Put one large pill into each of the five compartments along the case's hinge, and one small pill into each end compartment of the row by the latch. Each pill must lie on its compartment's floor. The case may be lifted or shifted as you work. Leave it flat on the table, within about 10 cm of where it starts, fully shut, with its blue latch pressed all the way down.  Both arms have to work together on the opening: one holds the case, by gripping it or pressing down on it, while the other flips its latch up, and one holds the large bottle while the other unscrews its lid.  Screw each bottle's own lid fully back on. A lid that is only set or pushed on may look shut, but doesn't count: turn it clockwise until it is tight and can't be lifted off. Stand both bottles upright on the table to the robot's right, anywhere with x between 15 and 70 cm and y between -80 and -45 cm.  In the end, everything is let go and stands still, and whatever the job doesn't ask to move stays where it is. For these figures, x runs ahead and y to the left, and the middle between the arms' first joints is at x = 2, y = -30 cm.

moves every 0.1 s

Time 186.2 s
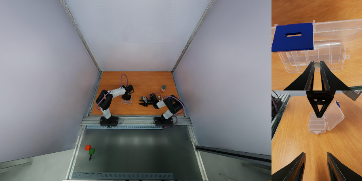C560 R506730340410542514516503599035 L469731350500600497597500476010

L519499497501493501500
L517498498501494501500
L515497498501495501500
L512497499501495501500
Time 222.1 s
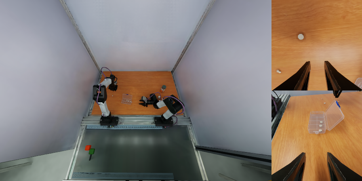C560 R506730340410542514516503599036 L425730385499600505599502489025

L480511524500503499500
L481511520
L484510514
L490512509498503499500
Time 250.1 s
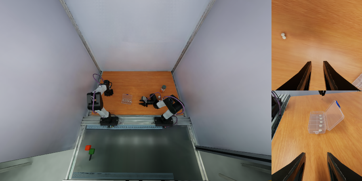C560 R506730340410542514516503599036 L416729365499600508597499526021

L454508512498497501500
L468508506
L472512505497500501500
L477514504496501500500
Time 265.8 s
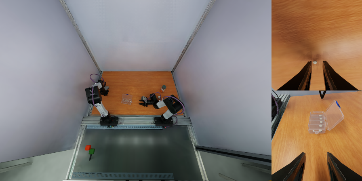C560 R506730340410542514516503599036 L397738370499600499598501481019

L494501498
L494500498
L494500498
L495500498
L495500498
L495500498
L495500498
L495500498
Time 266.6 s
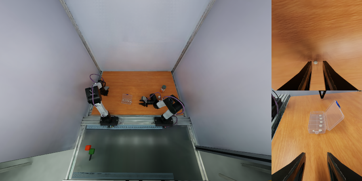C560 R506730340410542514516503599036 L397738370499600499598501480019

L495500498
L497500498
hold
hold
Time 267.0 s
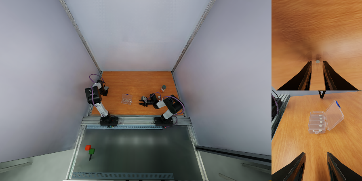C560 R506730340410542514516503599036 L396738370499600499598501480019

hold
L499504499498500499500
L499507499
L499509499497500499500
L500510498496500499500
L500506499
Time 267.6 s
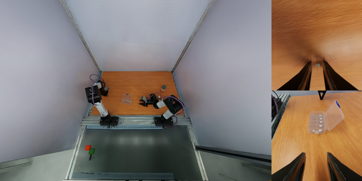C560 R506730340410542514516503599036 L396741369500600496598499479019

L500503500
L500502499
L501502499
L501502499499500500495
L501502498499500500495
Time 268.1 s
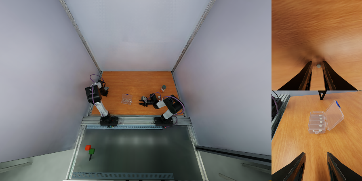C560 R506730340410542514516503599036 L396741370500600496598499479017

L501502498499500500494
L501502498499500499494
L501502498499500499495
L501502498499500499495
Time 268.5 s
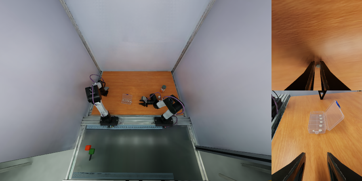C560 R506730340410542514516503599036 L395741370500600496598500479008

L501502498499500500495
L501502498499499500495
L501502498499499500495
L501502498
L501502498
L503484498505500501507
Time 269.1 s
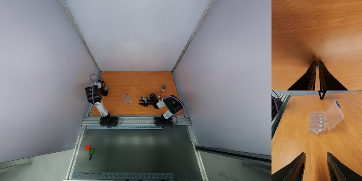C560 R506730340410542514516503599036 L395741370500600496598500479005

L504466498510500503500
L518463494511500503500
L531464492511499502500
L538476490507499501500
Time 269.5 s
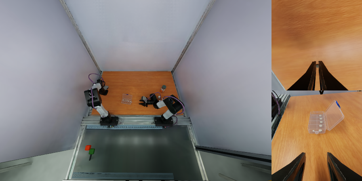C560 R506730340410542514516503599036 L399731369497600506598505479005

L545491487502499499500
L546498485500497498500
L545499484500496498500
L546497484501496498500
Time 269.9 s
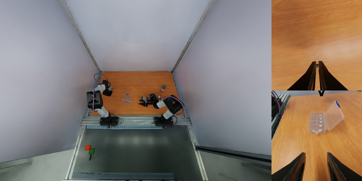C560 R506730340410542514516503599036 L413731365498600505597503477005

L546496485501495498500
L545496485501495498500
L545497484501494497500
L545498482500494497500
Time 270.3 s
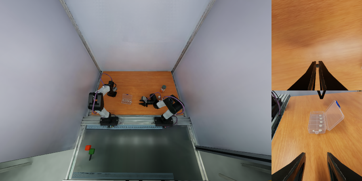C560 R506730340410542514516503599036 L427731362499600506597502476005

L544498483500494497500
L544498482500494497500
L542499479500494497500
L538498478500494497500
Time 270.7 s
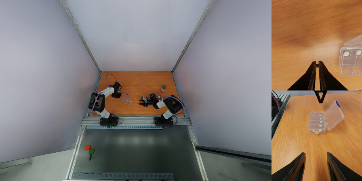C560 R506730340410542514516503599036 L441731357501600505597501477005

L527497482500494498500
L521499483500494498500
L516501482499495499500
L514503480498496499500
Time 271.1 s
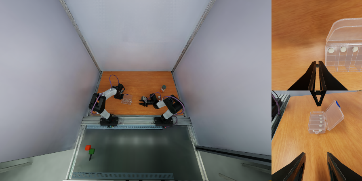C560 R506730340410542514516503599036 L448731354501600504598500479005

L514502482499497499500
L511501484499497499500
L509500486499497499500
L508499488500497499500
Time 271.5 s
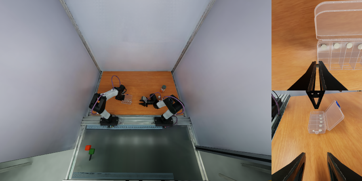C560 R506730340410542514516503599036 L451732351501600503598500480006

L508500488
L508500487
L507500488499498499500
L505499491
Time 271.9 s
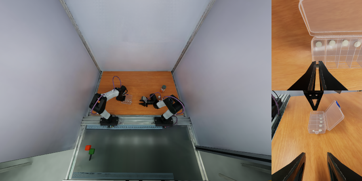C560 R506730340410542514516503599036 L453733349501600502598500481006

L503499493
L501499493
L502499493
L501499493
L501499493
L501499493
L502499493
L501499493
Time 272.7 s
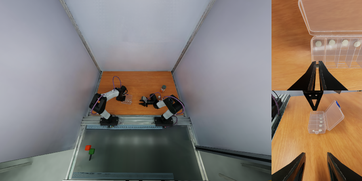C560 R506730340410542514516503599036 L453733348501600502598500482006

L502499494
L501499495
L501499495
L501499495
L501499495
L501499495
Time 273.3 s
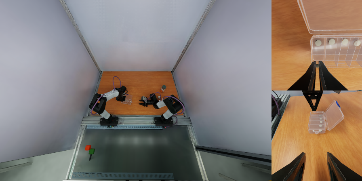C560 R506730340410542514516503599036 L453733348501600502598500482006

L502498496
L502499498
hold
hold
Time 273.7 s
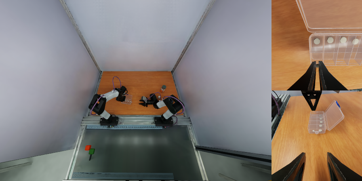C560 R506730340410542514516503599036 L453732347502600502598499482006

hold
L499504499498500501500
L499507500497500502500
L499511500496500503500
L498514500494501504500
L499511501496501503500
L500506503
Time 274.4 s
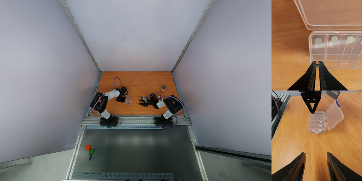C560 R506730340410542514516503599036 L453736346499600497598501482006

L501501505500500500515
L501500506500500500515
L501500506500500500511
L502500505
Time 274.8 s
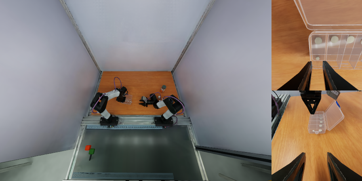C560 R506730340410542514516503599036 L453736346499600497598501482019

L503500505
L503500505
R492503502 L506486509503501499521
R484507503 L509472513506501498521
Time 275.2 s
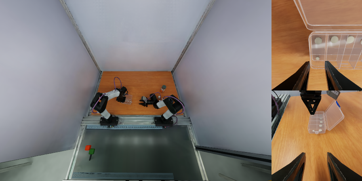C560 R505730340410542514516503599036 L453735346499600497598501482033

R478509505 L511462517508500496513
R474507508 L516457524507500498500
R473502511503502502500 L518460527503500500500
R473501514504503503500 L521465529499500502500
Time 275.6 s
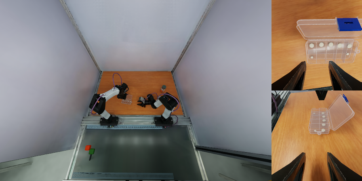C560 R499735340411544511515504599036 L459722353504600505598497481039

R479499512503503502500 L514479519496500504500
R479501511502503502500 L511489520495499504500
R478500511502503502500 L512494524495499504500
R473503510502502502500 L517494534496499504500
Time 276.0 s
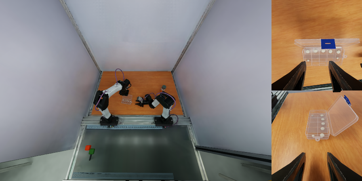C560 R493736342411543512515503599036 L464718361502600502598499482039

R479503508 L514496529498500503500
R482503508502502502500 L512503526497500503500
R484502508502502502500 L509509523496500503500
R483503508502502502500 L511511526496500503500
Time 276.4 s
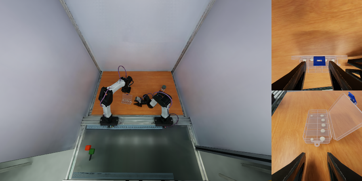C560 R489739343411544512515503599036 L470718369501600500598499482039

R485502507502502502500 L510512523497500502500
R487500506502502502500 L505513512496501502500
R489499506501502502500 L501512505496501502500
R490499505 L499513503496501502500
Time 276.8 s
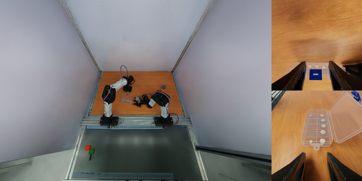C560 R487740343411544513516503599036 L472722373499600497598501482039

R491499505 L500513503496500501500
R492500504 L500512503496500501500
R492500504 L500511504497500500500
R491500504 L500511504497500500500
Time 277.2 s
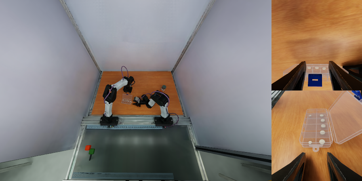C560 R486741344411544513516503599036 L472725372498600493598501482039

R491500504 L499511505497500500500
R492499503 L499509505
R493498503 L499507505
R494497503 L499504506
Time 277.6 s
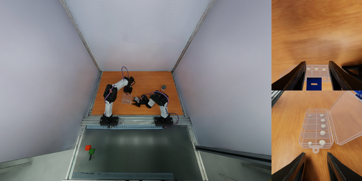C560 R485741344411544513516503599036 L472727371498600491598501482039

R494497503 L499503507
R494497503 L499503507
R494497503 L499503507
R494497503 L498503507
R494497503 L498503507
R495498503 L498502506
R498499502 L499501506
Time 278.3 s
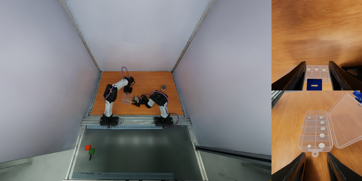C560 R484741344411543514516503599036 L472728372497600491598501482039

L499501506
L499501506
L499501506
L499501506
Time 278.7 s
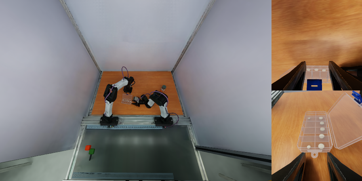C560 R484741345410542514517502599036 L472728372498600491598501482039

L499501505
L499501502
hold
hold
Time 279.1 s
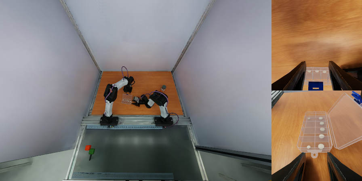C560 R483741345410542514517502599036 L471728373498600491598501482039

hold
R500501498499500494500
R499502497498500488500
R499501497498499489500
R500499497499499491500
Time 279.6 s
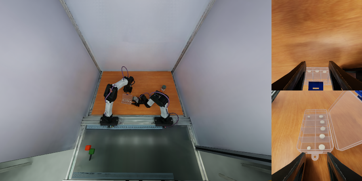C560 R483741344413547514517503598036 L471728373498600491598501482039

R503501497500499494464
R503501498500499496464
R502499498501499497481
R502498497501498497492
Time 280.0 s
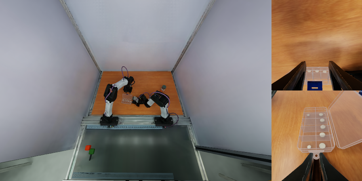C560 R483742344414549514518503598009 L471728373498600491598501482039

R502498497501498497492
R502498497501498497492
R502498498501499497492
R502499497501499497492
R502499498 L499497492
R501499498 L497494483
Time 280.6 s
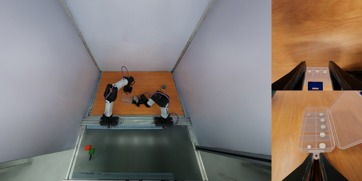C560 R483742344414550514518503598009 L471728373498600491598501482039

R501499498 L495492475501500500500
R501499498 L495488471504500499500
R501499498 L498486474508500498500
R502499499 L500489475510499497500
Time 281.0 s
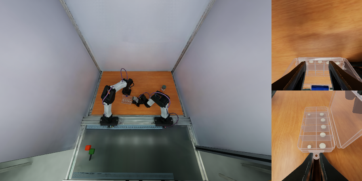C560 R483742344415550514517503598009 L468727363497599490598501480039

L499494476509498498500
L498497477507498498500
L498499479506497499500
L497502479506497499500
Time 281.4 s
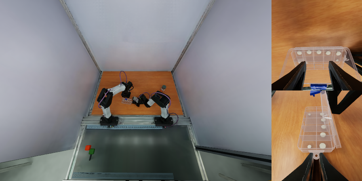C560 R483741344415551514517502599009 L467727354498600493598500479039

L497507479505497500500
L496510480505497500500
L497513484505497500500
L498515487505497499500
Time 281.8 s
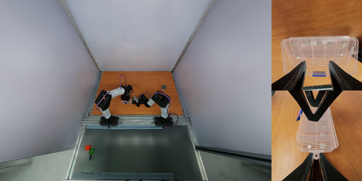C560 R484741344415551514517502599009 L466731347498600493598501479039

L499513493505497499500
L501512497505497499500
L502510501505497499500
L502509501505498499500
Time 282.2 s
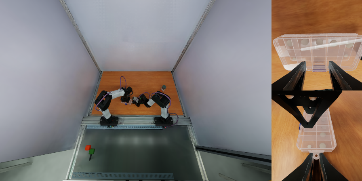C560 R484741344415551514517502599009 L465735345498600494598500480039

L501507501504498499500
L500505501504498500500
L500505501503498500500
L500505501503498500500
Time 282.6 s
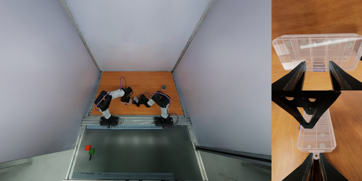C560 R484741344415551514517502599009 L465735345499600495598500480039

R500500500500500500528 L500499502503498500500
R500500500500500500528 L500494503504498500500
R500500500500500501524 L501493508506498500500
R499498501 L502491513509498499500
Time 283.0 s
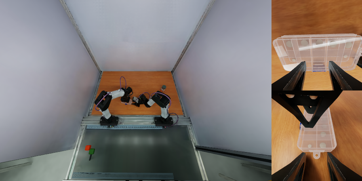C560 R484742344416552513517502599035 L465735345499600495598500480039

R510492499 L502491513508521500540
R521485497 L503492512508543500540
R533479493500499503500 L503493510507559500538
R537476494501499506500 L503493509506563500514
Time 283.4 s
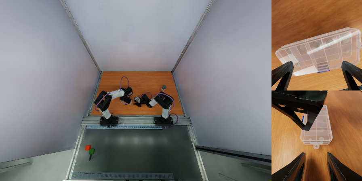C560 R490738343416552515519501598036 L465735346498600498586500449087

R533480493500498506500 L503493508506558500509
R527487490499496506500 L503493507506550500500
R521490489499496506500 L503493507505541500500
R518491489499496506500 L503493507505534500500
